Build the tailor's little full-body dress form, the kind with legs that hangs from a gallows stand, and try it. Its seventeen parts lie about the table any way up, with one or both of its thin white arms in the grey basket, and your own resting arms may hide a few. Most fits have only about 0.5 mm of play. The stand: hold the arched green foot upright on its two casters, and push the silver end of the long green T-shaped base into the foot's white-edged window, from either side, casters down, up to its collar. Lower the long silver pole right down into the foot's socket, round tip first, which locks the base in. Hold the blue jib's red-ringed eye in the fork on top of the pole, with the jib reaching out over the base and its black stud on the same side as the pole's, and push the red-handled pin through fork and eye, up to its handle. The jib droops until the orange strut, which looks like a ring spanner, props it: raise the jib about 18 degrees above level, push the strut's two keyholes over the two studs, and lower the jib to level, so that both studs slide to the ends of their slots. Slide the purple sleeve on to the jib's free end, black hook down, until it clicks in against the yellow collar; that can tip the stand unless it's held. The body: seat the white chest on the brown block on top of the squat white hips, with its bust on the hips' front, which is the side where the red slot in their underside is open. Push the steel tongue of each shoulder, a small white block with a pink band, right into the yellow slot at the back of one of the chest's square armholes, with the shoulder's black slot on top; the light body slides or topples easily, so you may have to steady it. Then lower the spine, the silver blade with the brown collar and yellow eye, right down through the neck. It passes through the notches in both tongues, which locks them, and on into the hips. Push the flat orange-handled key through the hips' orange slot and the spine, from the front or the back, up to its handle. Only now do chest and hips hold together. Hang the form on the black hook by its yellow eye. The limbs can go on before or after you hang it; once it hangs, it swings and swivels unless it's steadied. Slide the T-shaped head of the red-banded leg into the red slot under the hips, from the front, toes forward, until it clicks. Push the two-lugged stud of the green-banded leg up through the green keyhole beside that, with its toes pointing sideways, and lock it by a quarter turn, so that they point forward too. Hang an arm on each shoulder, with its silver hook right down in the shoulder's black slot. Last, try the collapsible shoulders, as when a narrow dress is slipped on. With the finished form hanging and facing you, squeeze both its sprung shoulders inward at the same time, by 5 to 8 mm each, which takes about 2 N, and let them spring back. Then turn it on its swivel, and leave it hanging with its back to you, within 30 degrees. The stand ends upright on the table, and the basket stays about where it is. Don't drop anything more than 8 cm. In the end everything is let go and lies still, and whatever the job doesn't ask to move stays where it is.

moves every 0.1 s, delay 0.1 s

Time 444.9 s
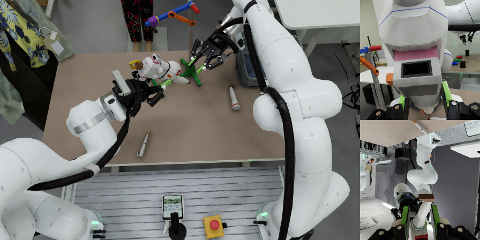C564 R515714407432539438572522434035e580661338 L492686383586480546548505412048e392642259

R527547504537491508500
R528544502537487505500
R529543501536484504500e511483480
R529538498535481502500e513483480
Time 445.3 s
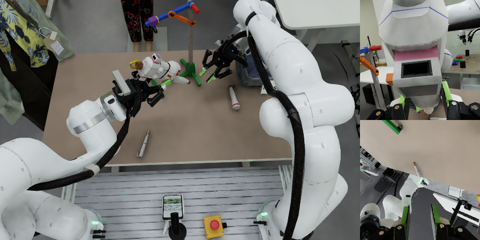C564 R526731409435559452576556466035e582655331 L492686383586480546548505412048e392642259

R531534498533479501500
R530530498532476500500
R528529497530474499500
R528525497529472498500
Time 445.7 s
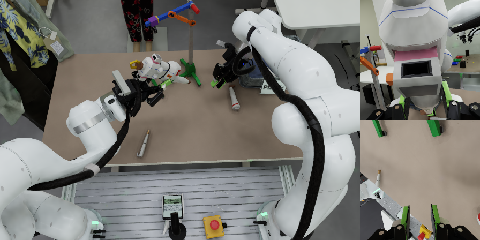C564 R540746409447578466575562525035e587649323 L492686383586480546548505412048e392642259

R528521498528471497500
R525516499525472496500
R522514498523471496500
R519511499521471496500
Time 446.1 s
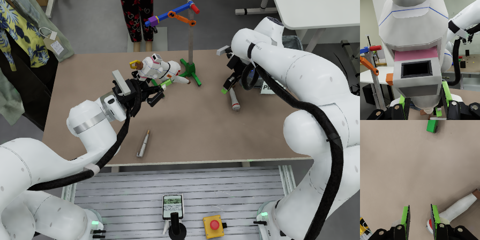C564 R553755410464591482548535580035e591644315 L492686383586480546548505412048e392642259

R518509499519473495500
R517506499518473495500
R515505499518471494500
R514504500518469493500
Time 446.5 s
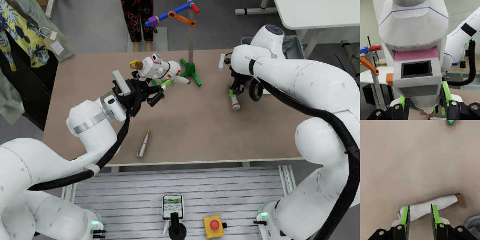C564 R561758411476597495509507599035e596642308 L492686383586480546548505412048e392642259

R513503500518467492500
R510501499517466491500
R510499498516465490500
R506497497515465490500
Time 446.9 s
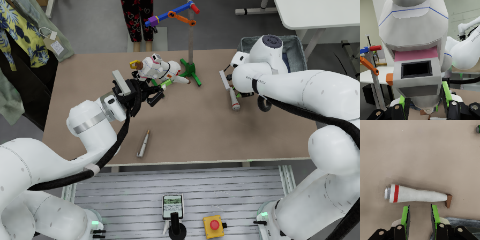C564 R565759412486599509462486591035e600640303 L492686383586480546548505412048e392642259

R505497498515465490500
R503496497515465489500
R501496495514465488500
R498495494513466487500
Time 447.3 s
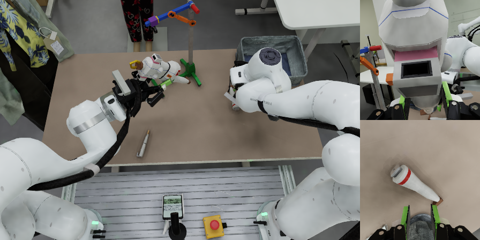C564 R566757411492596527414480546035e606639296 L492686383586480546548505412048e392642259

R498494494513466487500
R496495493511471488500
R496496492509475490500
R496496495507482492500
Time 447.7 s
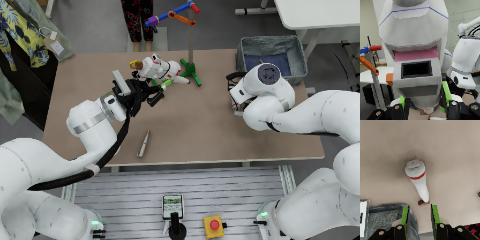C564 R564754409494591540400494499035e610639291 L492686383586480546548505412048e392642259

R498497496505487495500
R499498498503494497500
hold
hold
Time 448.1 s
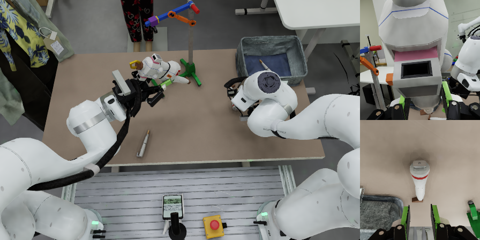C564 R564754408494590544401499488035e611639290 L492686383586480546548505412048e392642259

hold
hold
hold
hold
R499510504499500500500
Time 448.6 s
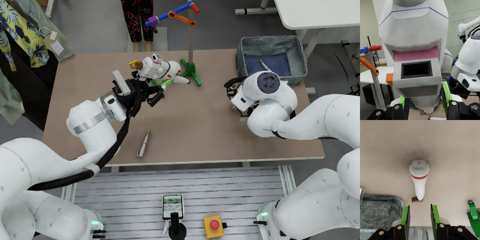C564 R563754408494590544401499488035e610639291 L492686383586480546548505412048e392642259

R499520508
R498528513499500499500
R498526513
R499522512
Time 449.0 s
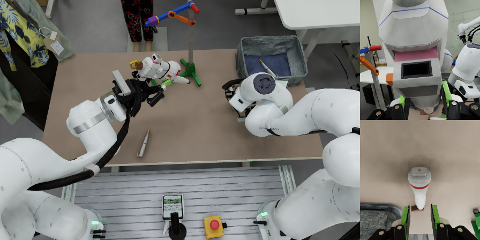C564 R563764411495590542401500488035e604640299 L492686383586480546548505412048e392642259

R499521511
R499517509
R499513508
R501505504
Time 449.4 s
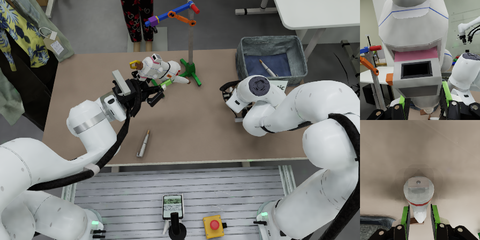C564 R562771415495590542401500488035e597641307 L492686383586480546548505412048e392642259

R501501502
R500499501500501500465
R500499500500501500465
R500499500499500500468
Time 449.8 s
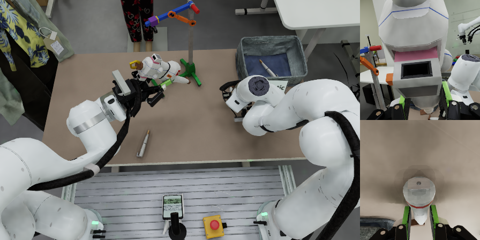C564 R562771415495590543401499489021e597642308 L492686383586480546548505412048e392642259

R500499500499500500478
R500500500500500500479
R500500499500500500479
hold
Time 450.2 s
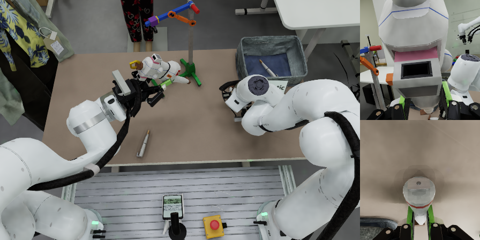C564 R562771415495591542401500489021e597642308 L492686383586480546548505412048e392642259

hold
hold
hold
hold
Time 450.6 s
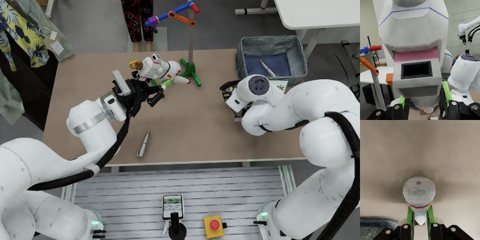C564 R562771415495591542401499489021e598641306 L492686383586480546548505412048e392642260

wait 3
R500487500 L504495500500506501490
R500474500 L508490500500512503490
R496465500498511505490 L507490503498516506490
R491467501496522510490 L505494505497517507490
R482470501495526514490 L500500503497517509490
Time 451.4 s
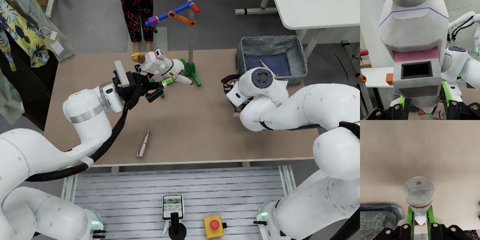C564 R561758416493591541401490505021e603640300 L495682383595487528529506404048e392641265

R479470499494529516490 L496505503497516511490
R476469492492529517490 L492510504496514512490
R473467488490529517490 L491511503495512512490
R468466484489527518490 L490512504496508510490
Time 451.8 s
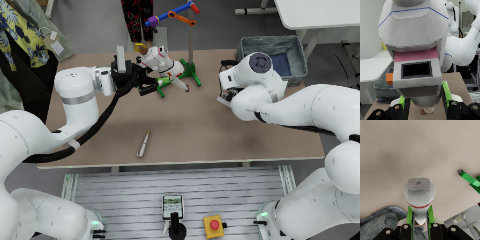C564 R551745412486593534419470549021e606639293 L492686384600504508508503400048e394640272

R466467481488526518490 L491509503497506508490
R464467476487524518490 L496505501498503504490
R462466473486523517490 L499502501
R461465470486520516490
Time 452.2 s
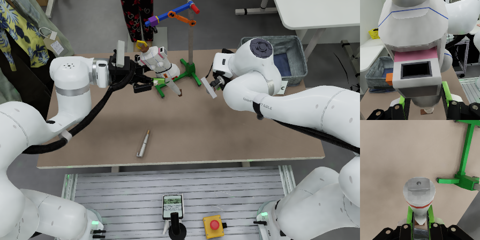C564 R536731402472593523453465581021e611639287 L489688384599511503503501400048e395640275

R461466469486518515490
R462467467485515514490
R463467466485514513490
R464466465485512512490
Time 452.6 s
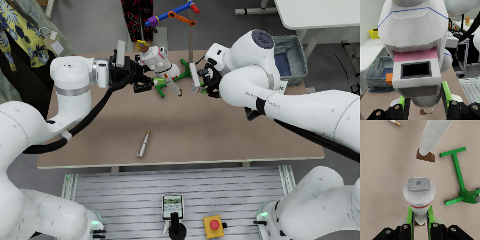C564 R519716387456589511481479596021e615640282 L490688384599511503503501400048e395640275

R466467464485510511490
R473473470487508509490
R478477477490506507490
R488488495494503503490
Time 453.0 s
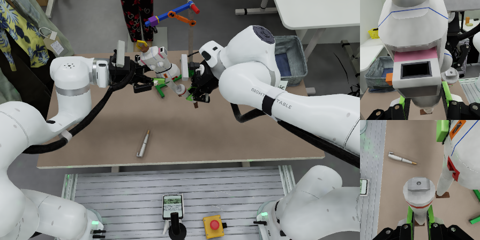C564 R507704373445583500495496600021e617640281 L489688384599511503503501400048e395640275

R495495511
R500501514
R500501505
R501499498
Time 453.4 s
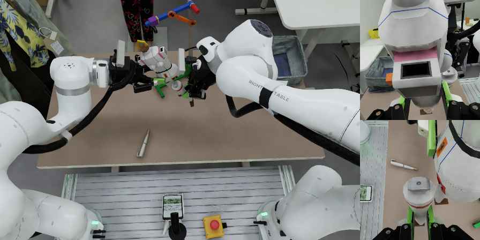C564 R506703376445583499495498600021e615640282 L489688384599511503503501400048e395640275

hold
hold
hold
hold
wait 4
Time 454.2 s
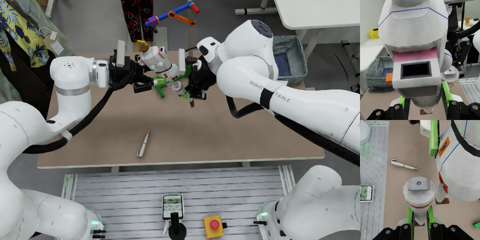C564 R506703375445583499496498600021e615640282 L489688384599511503503501400048e395640275

R500499502
R501498504
R501498505499500499490
R501498504
R500498503
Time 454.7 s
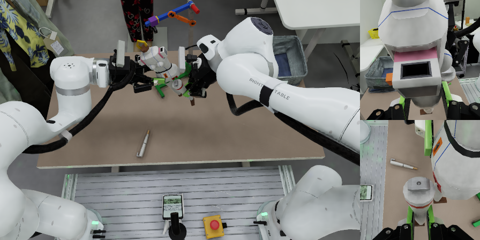C564 R506703377445584498496499600021e615639283 L489688384599511503503501400048e395640275

R499498503
R500499503
R500499505
R500500505
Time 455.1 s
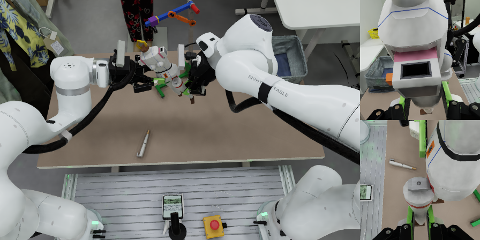C564 R506702378446584498496499600021e614639284 L489688385599511503503501400048e395640275

R500500506
R500500507
R500500510 L501500498
R500500510 L501500497
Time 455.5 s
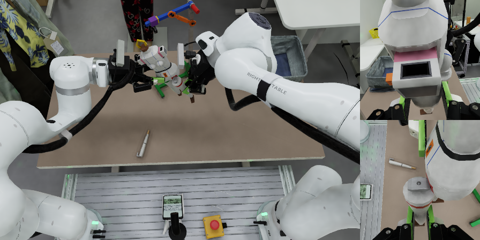C564 R506702379446584497495500600021e612639285 L489688385599511504504501400048e395640275

R500500511 L501500495
R500499512 L502499494
R501499512 L502499494
R500500500500500500490 L502500493
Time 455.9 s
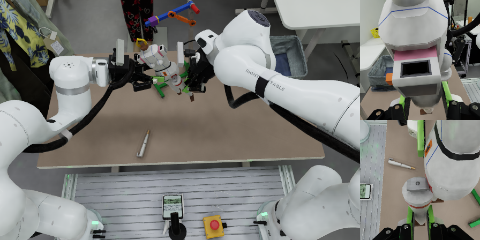C564 R506702381446584497494500600021e612639286 L489688387599511505505501400048e395640275

R500500500 L503500491
L502500492
R499500504 L501500495
R499500504 L502500495
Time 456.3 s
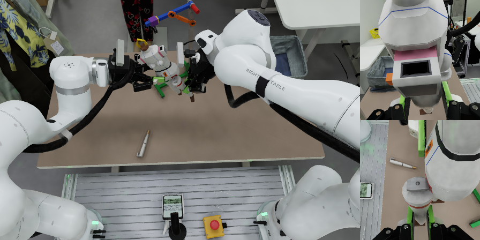C564 R506702380446584496493501600021e612639286 L489688386599510504504501400048e395640275

R499500504 L502500495
R499500503 L502500495
R499500501 L501500495
L501500495
L500500497
hold
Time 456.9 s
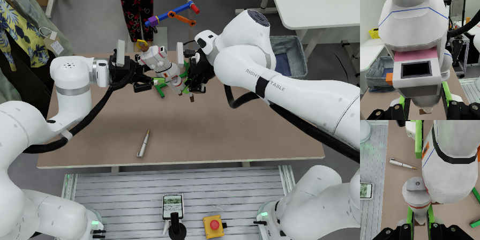C564 R506702380446584496494501600021e612639286 L489688385599510503503501400048e395640275

hold
hold
hold
hold
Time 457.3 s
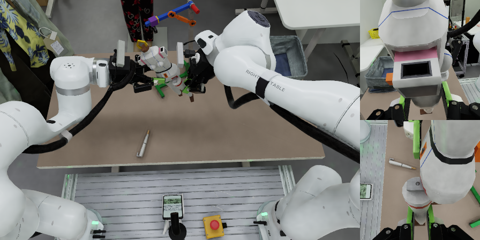C564 R506702380446584497494500600021e612639285 L490688384599511503503501400048e395640275

R501500498
R501501495500502500490
R501501493
R500501492500502500490
R500501490 L499500503
R500501492 L499500503
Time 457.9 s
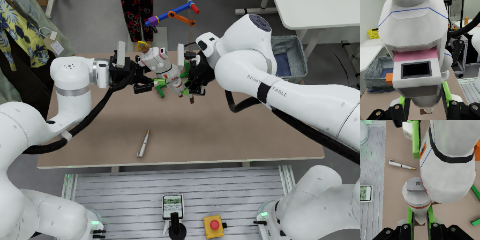C564 R506702377446584499498500600021e614639284 L489688384599511503503501400048e395640274

R501501496
hold
hold
R499500498
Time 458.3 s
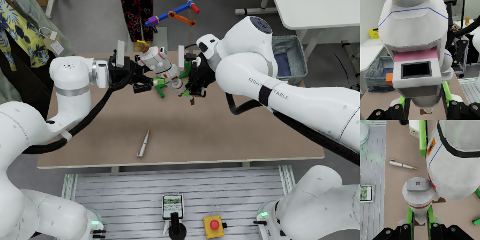C564 R506703377446584499498500600021e614639283 L489688384599511503503501400048e395640275

R499500498
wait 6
R500500502
R500500503
R500500504
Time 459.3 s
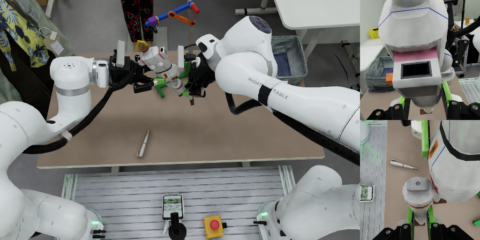C564 R506703377446584499497500600021e614639283 L489688384599511503503501400048e395640275

R500500504
R500499504
R499499503
R499499504
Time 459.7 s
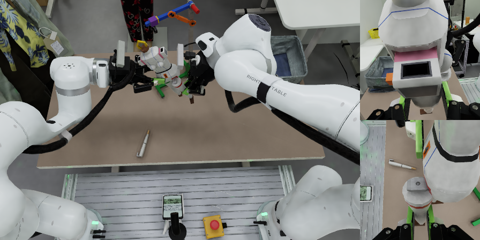C564 R506702379446584498497500600021e613639284 L489688384599511503503501400048e395640275

R500499504
R500499505
R500500505
R500500507
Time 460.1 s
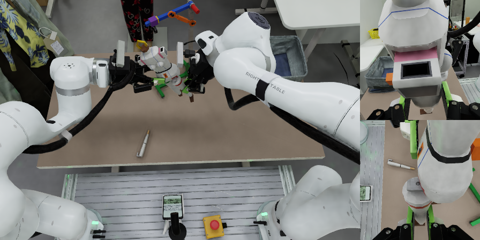C564 R506702380446584498497500600021e612639286 L489688385599510503503501400048e395640275

R500500509
R500500506
R500499505
R500499506
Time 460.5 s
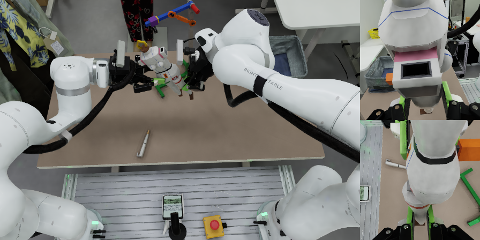C564 R506702383446584498497500600021e610639287 L490688384599511503503501400048e395640275

R500499506
R500500506
R500499506
R500499506
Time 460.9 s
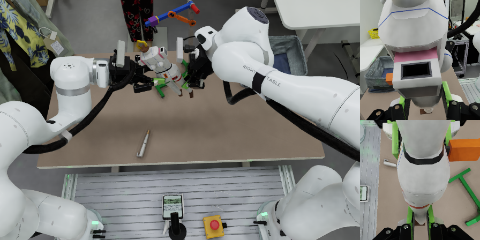C564 R506702385446584498497500600021e609639288 L490688384599510503503501400048e395640275

R500500505
R500500505
R500500506
R501499508
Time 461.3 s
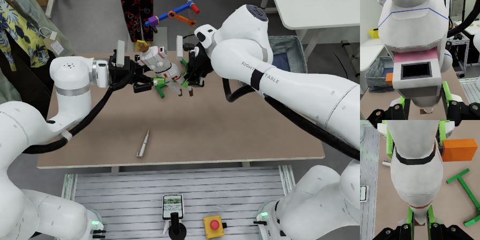C564 R505702386446584498497501600021e608639289 L489688385599511504504501400048e395640275

R501499507 L501499498
R501499506 L502500498
R502500506 L502500497
R502500505 L502500497
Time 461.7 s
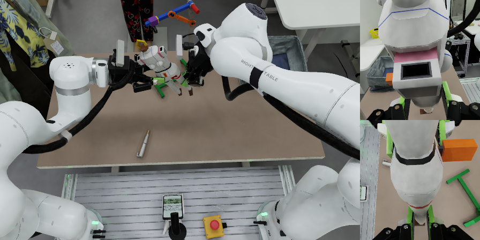C564 R505702387446584497496501600021e608639290 L489688385599511504504501400048e395640275

R502500505 L502500497
R501500506 L501500497
R501500506 L501500497
R501500506 L501500497
R501500504 L502500497
R501500502 L502500497
R501500502501501500514 L502500497
R501500502501501500513 L501500497
R500500503501501500513 L501500498
R500500502501501500506
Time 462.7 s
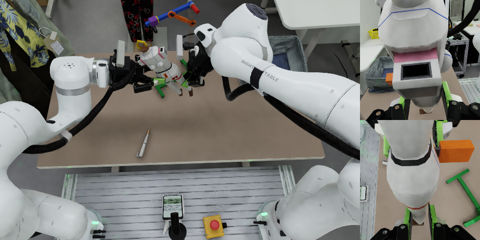C564 R505702387446584498497500600034e608639290 L490688384599510502502501400048e395640275

L499500502
hold
hold
hold
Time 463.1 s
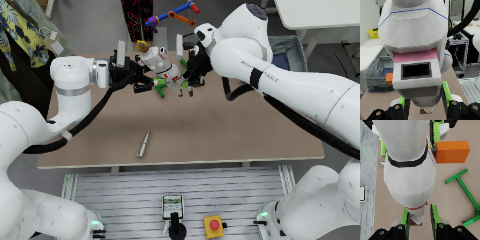C564 R505702387446584499497500600034e609639289 L489688384599511503503501400048e394640274

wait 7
R508487500 L484498501
R517475500 L467496503
R510463509501503505500 L454498504500500502490
R497462519503507509500 L456501503499499503490
R480466534505512515500 L472513516497496507490
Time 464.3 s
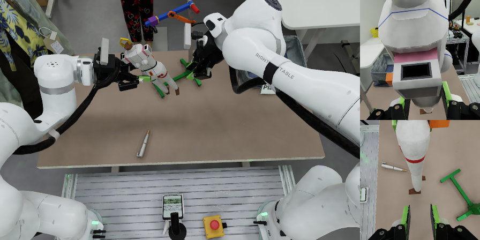C564 R508688392440580504503497600034e611639288 L473687386599513504504500400048e394640273

R475467541506515518500 L484522528496493510490
R480469546506518519500 L493527539495491513490
R486470546506519518500 L493526542495490513490
R495474541505517515500 L491525543496490514490
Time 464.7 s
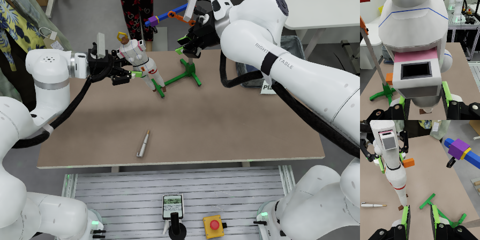C564 R500674410425560529531494595034e608639290 L467697401594530516518494402048e395640278

R500480535503515512500 L491525543497489513490
R503486527502511509500 L492523545498489513490
R503490520502508507500 L493522544499489512490
R501496509501504504500 L496519543500489510490
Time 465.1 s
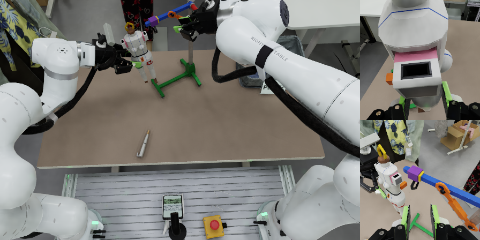C564 R501668421424548543547496588034e606639292 L463706417585545527533495406048e397640287

R500499503 L499519542501489509490
R498500500 L513521534501493507490
L524523528500496504490
L532523517
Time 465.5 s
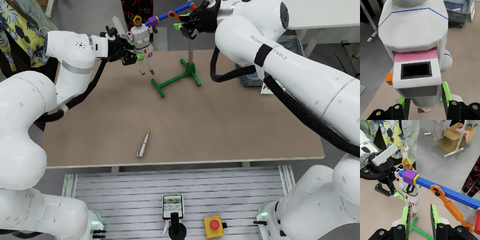C564 R501668422424547545549497587034e606639292 L467716433575554538546499411048e401642299

L531521510
L522510495
L512502486
L503498488
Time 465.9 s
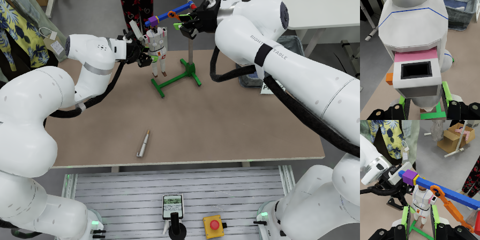C564 R500667422424546545549497587034e606639292 L477722433575554538546498411048e404644305

L499500495
L499502502
L500501502
hold
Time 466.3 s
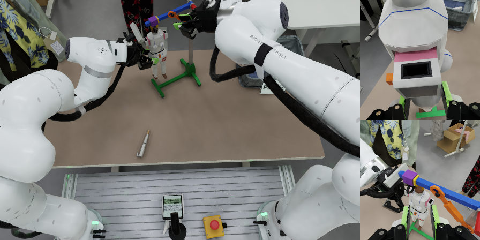C564 R500667422424546545549497587034e605639292 L476722432575554538547498412048e404643303

hold
hold
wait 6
L497501501501499501490
L494502502502499501490
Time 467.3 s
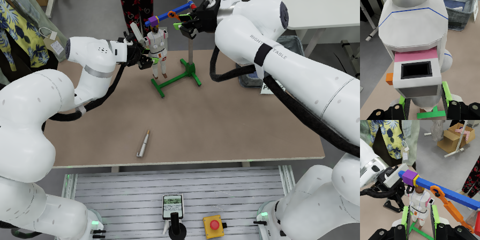C564 R500667422424546545549497587034e605639292 L476722432574555539547500412048e404643303

L494501501
L495500501501499499490
L495499501502498499490
L496500500
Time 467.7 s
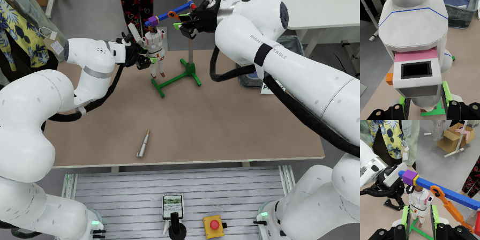C564 R500667422424546545549497587034e605639292 L474722434573554542549502413048e403643303

hold
hold
hold
hold
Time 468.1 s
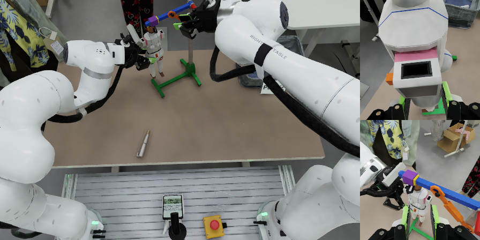C564 R500667422424546545549497587034e605639292 L473722433573553543549503413048e403643302

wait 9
L501500498
L502500496
L503501495
L502501495
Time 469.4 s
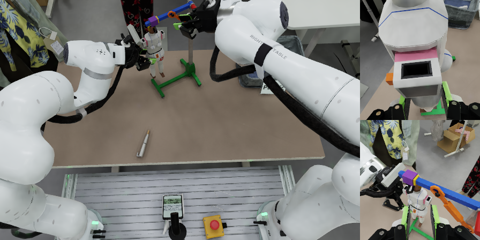C564 R500667422424546545549497587034e605639292 L474722432573553542549502413048e403643302

L502500496
L503500496
L503500496
L503501495
